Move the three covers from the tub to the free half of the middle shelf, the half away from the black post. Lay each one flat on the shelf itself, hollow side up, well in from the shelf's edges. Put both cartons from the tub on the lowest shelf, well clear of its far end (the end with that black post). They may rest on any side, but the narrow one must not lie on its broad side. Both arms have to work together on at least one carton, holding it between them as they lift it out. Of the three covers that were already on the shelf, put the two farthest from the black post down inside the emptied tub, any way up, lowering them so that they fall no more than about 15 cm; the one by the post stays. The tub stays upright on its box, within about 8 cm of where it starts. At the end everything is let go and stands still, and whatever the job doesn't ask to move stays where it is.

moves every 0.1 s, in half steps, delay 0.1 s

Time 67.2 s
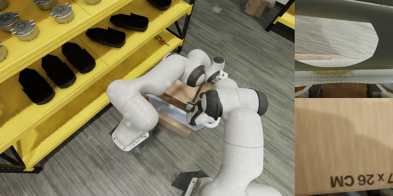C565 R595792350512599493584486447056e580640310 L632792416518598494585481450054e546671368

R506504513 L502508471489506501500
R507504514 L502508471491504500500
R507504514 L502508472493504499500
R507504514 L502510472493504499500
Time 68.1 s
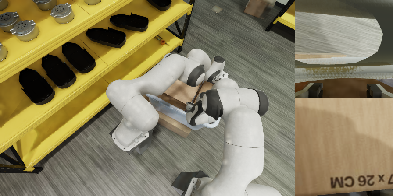C565 R595792350512599493584486447056e580640310 L632791416517598492584481449055e546670369

R507504514 L501510475493500499500
R507504514 L500510476493500499500
R507504514 L500510476493500499500
R507504514 L500510476493500499500
R507504514 L500510476493500499500
R508498516 L499502474494500501500
R509492518 L498494472494500501500
R509484518 L498486472494502501500
R509476520 L497476470494502501500
R509460520 L497462470494502501500
R510446522 L495450471494500501500
R508422521 L493434472492500502500
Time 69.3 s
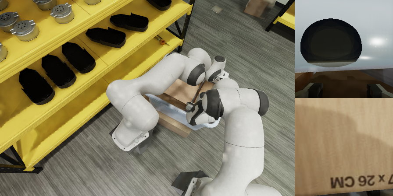C565 R596791350512599492584486447056e581639310 L633788416517598492583481448055e546667369

R507400519 L490424469492500502500
R502378514504496498500 L486410467490500502500
R501360511 L485400463490500502500
R502350508504496498500 L483394459488498503500
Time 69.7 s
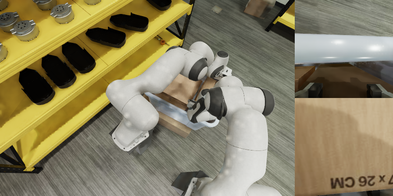C565 R596782352512599492583486447056e581631307 L634776417518598492583481447055e546657370

R500346504505496497500 L482390458489498505500
R502344504505494497500 L479388457487498506500
R501346502505494497500 L479390455487498506500
R503348501505494497500 L479390455486496504500
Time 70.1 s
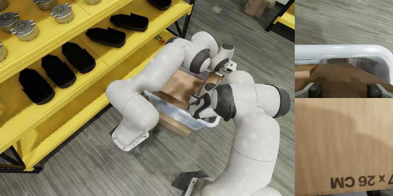C565 R596765352512599493583486446056e581617301 L635759417517598491582481446055e544643371

R503350501505494496500 L479392455486496504500
R499352503506494495500 L477394456488496503500
R498352505506494495500 L476394458489496505500
R480364518507494497500 L458406471489496505500
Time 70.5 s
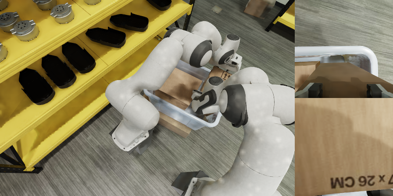C565 R596748353513599494583485446056e580604292 L634742418517598490582480446055e541630370

R464374531507494497500 L441416483487496506500
R440406551505494497500 L418444504488496503500
R422434564505496497500 L403470515488498503500
R410462576 L396490523489500501500
